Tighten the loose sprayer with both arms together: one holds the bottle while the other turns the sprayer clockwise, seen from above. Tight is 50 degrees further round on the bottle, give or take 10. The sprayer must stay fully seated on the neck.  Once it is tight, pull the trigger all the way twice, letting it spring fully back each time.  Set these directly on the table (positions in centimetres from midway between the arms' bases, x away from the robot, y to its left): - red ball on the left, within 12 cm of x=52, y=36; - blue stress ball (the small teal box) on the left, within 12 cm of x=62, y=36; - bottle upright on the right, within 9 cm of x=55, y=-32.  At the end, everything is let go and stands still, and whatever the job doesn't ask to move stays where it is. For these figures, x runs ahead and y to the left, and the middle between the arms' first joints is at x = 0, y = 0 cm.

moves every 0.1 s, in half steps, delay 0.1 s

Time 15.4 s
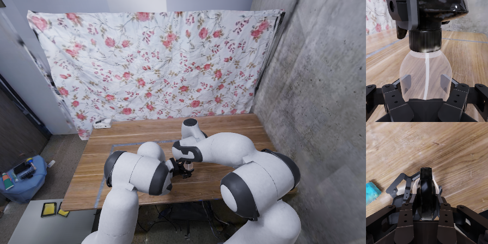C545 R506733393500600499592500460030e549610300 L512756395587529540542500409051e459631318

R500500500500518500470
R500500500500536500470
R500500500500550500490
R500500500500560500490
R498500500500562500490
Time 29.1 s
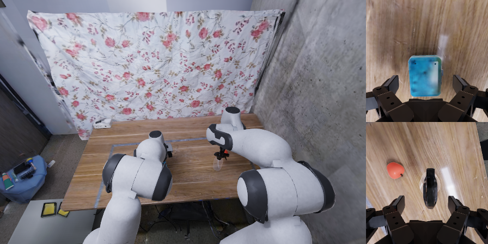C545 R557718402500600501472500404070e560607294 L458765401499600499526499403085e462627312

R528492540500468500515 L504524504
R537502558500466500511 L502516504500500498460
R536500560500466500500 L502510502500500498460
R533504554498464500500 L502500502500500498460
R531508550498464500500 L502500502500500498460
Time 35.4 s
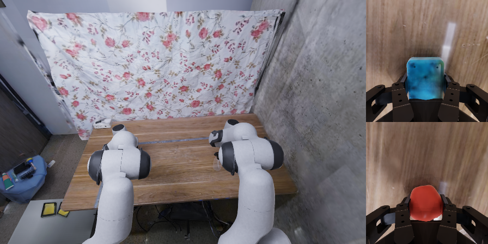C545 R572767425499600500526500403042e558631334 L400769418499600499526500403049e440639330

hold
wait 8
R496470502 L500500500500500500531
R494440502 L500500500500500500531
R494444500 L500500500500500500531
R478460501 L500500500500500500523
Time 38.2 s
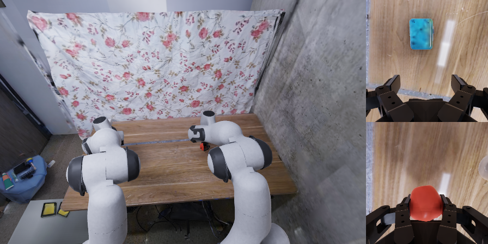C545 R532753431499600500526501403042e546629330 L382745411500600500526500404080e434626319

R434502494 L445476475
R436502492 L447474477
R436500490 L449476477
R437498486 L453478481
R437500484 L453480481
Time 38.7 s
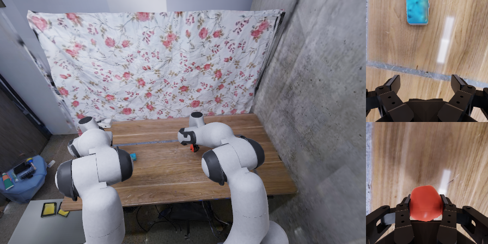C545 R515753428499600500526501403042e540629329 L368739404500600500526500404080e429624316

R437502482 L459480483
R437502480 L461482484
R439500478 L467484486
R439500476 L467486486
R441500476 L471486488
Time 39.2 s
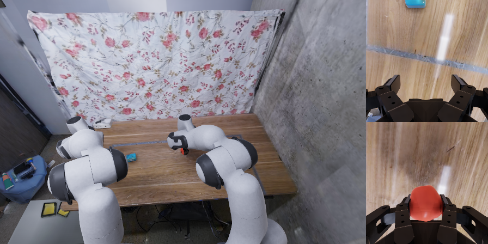C545 R497753422499600500526500404042e534630327 L358734400500600500526500404080e425623314

R439500476 L471486490
R439500476 L475488490
R439500474 L477490491
R441500474 L486494493
R439500476 L494496498
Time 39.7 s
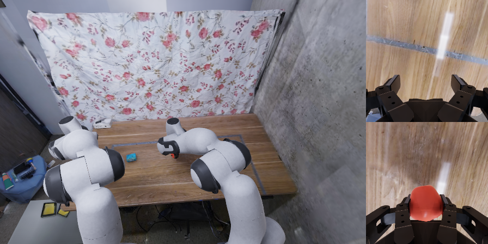C545 R481753415499600500526500404042e529630325 L352731397500600500526500404080e423622313

R439500476 L500500500
R439502476
R439502476
R439500476
R439500476
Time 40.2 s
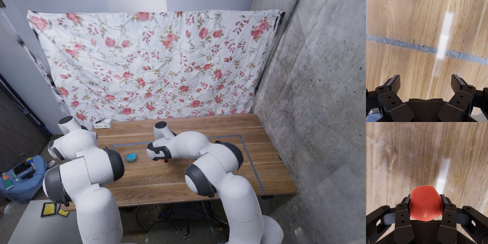C545 R464753407499600500526500403042e524632323 L352731397500600500526500403080e423622313

R439500474
R439502476
R439502476
R439500476
R439500476
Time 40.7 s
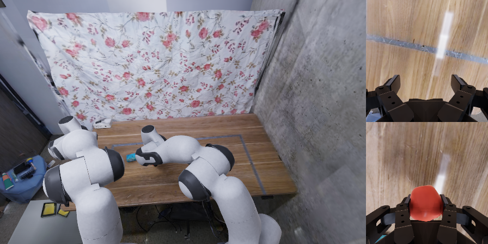C545 R448753400499600500526500403042e517635321 L352731397500600500526500403080e423622313

R437500476
R437502476
R439502476
R439500476
R439500476
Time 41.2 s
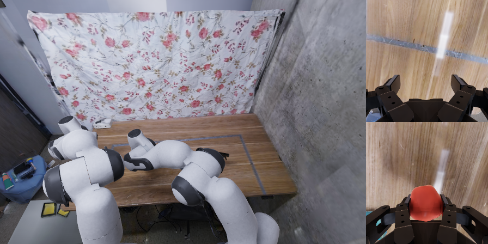C545 R431753393499600500526500403042e511639320 L351731397500600500526500403080e423622313

R439500476
R445504481
R451508483
R461520488
R469528488
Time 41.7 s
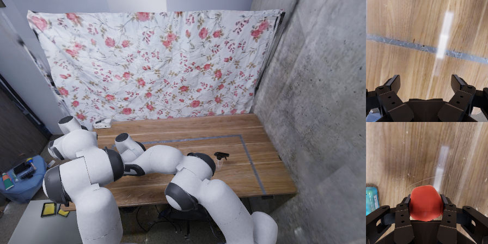C545 R416754386499600500526500403042e504646319 L351731397500600500526500403080e423622313

R484520495
R492520500
R496520502
R494524500
R494522502
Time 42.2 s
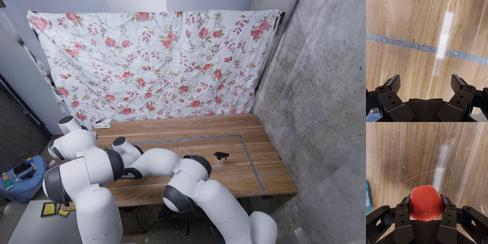C545 R413760385499600500526500403042e502651319 L351731397500600500526500403080e423622313

R498514502
R500516502
R500516502
R500516502
R500514502
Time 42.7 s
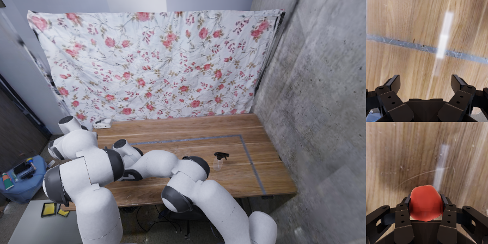C545 R413764385499600500526500403042e500653320 L351731397500600500526500403080e423622313

R498512502
R498508502
hold
hold
hold
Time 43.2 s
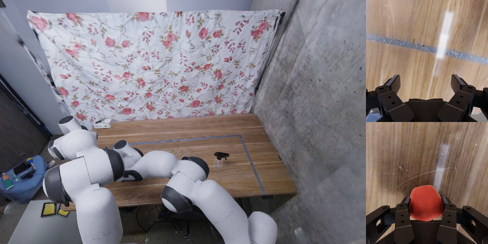C545 R413766385499600500526500403042e500654320 L351731397500600500526500403080e423622313

R500500502500500498538
R500500502500500498538
R500500500500500498538
R500500500500500500530
R500472500500500500522
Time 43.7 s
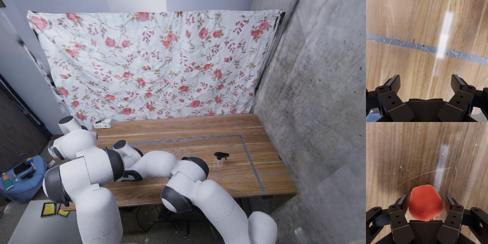C545 R412766385500600500526500403062e500654320 L351731397500600500526500403080e423622313

R502446500500500500513
R510412499500500498505
R520404499
R538410502
R554420503
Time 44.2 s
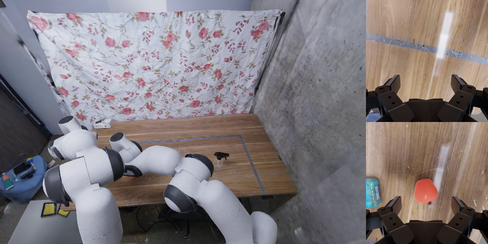C545 R414748385500600500526500403080e504645317 L351731397500600500526500403080e423622313

R554440503
R542454501
R518482497
R506498498
R500506500
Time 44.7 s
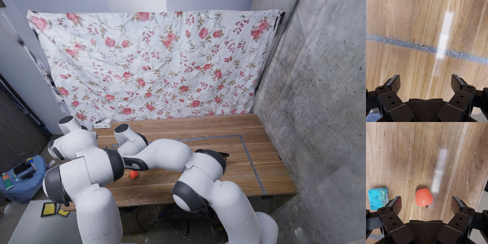C545 R424735386500600500526500403080e512634314 L351731397500600500526500403080e423622313

hold
hold
hold
hold
hold
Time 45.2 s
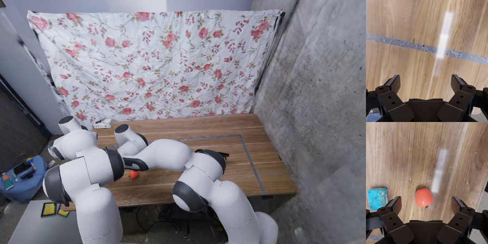C545 R424735386500600500526500403080e511634314 L351731397500600500526500403080e423622313

hold
hold
hold
hold
hold
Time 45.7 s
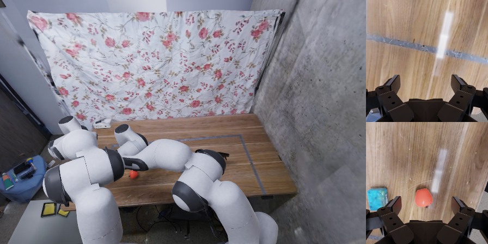C545 R424735386500600500526500403080e511634314 L351731397500600500526500403080e423622313

hold
hold
hold
hold
hold
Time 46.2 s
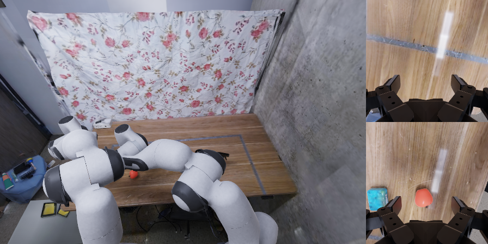C545 R424735386500600500526500403080e511634314 L351731397500600500526500403080e423622313

done
